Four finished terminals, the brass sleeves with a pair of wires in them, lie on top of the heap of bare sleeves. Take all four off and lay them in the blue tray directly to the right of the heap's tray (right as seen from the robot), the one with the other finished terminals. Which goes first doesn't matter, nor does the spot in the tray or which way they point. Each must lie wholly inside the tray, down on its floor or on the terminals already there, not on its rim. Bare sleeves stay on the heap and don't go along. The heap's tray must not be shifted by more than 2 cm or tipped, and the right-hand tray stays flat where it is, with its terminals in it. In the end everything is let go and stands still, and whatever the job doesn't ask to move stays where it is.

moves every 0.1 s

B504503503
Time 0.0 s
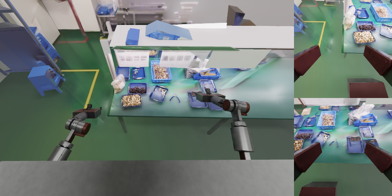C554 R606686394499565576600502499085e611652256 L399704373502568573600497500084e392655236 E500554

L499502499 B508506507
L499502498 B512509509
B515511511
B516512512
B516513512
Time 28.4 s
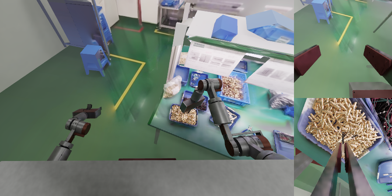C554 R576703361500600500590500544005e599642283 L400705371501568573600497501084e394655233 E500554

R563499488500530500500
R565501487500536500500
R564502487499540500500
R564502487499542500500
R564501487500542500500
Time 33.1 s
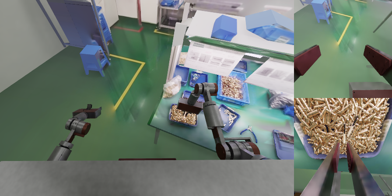C554 R572708358500600500595500469013e588643279 L400705371501568573600497501084e394655233 E500554

hold
R501505500
R501508500500501500500
R500510500500502500500
R500512499500502500500
R501511499
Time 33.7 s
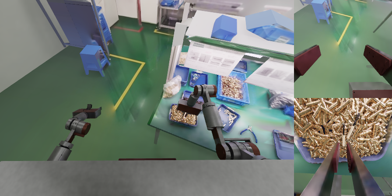C554 R573713358500600500594500467013e588643278 L400705371501568573600497501084e394655233 E500554

R501509500
R500506501
R499504500
R500503500
hold
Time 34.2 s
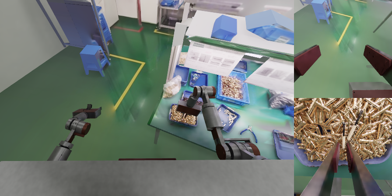C554 R573715358500600500594500467013e588643278 L400705371501568573600497501084e394655233 E500554

hold
hold
hold
R500500500500500500495
R500500500500500500495
R500501500500500500495
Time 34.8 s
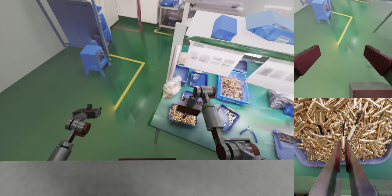C554 R573715358500600500594500467006e588643278 L400705371501568573600497501084e394655233 E500554

R500500500500500500495
hold
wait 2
R500497500500500500507
R500493500
R500487500
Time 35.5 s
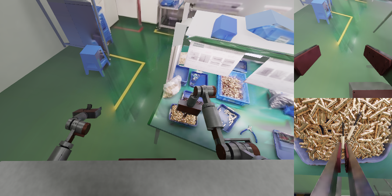C554 R573713358500600500594500467005e588643278 L400705371501568573600497501084e394655233 E500554

R500482500
R500485500
R500489500
R500495500
hold
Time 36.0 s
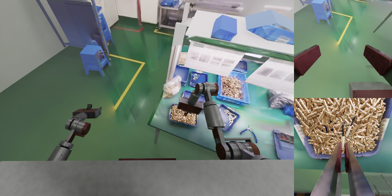C554 R573707358500600500594500467005e588643279 L400705371501568573600497501084e394655233 E500554

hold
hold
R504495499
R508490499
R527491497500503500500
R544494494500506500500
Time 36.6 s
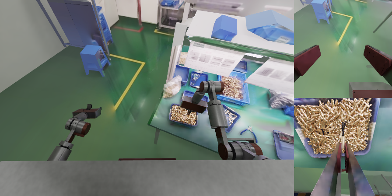C554 R580703358500600500593500464005e592644278 L400705371501568573600497501084e394655233 E500554

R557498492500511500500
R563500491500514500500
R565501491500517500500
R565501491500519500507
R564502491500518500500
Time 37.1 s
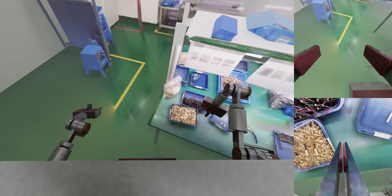C554 R613703354500600500579500439001e607646274 L400705371501568573600497501084e394655233 E500554

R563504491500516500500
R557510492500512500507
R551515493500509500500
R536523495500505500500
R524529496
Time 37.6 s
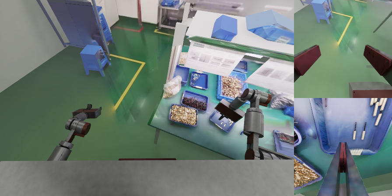C554 R638711350500600500568500426000e619645272 L400705371501568573600497501084e394655233 E500554

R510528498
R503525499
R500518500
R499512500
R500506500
